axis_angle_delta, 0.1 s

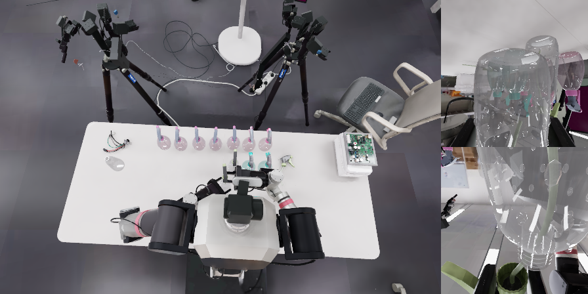R 221 38 278, 1 99 14, -100 0 0, 28. L 204 41 157, 56 -65 -51, 76 65 0, 66. Camera -6 52 1386, 32 2 -95, 5 -100 0

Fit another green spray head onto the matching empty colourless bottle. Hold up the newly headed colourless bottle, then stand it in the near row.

right position: -0.1 0.1 -0.2; rotation: 0.63 0.53 0.57 0.1; gripper: 0.0
left position: 0.0 0.0 0.0; gripper: 2.6
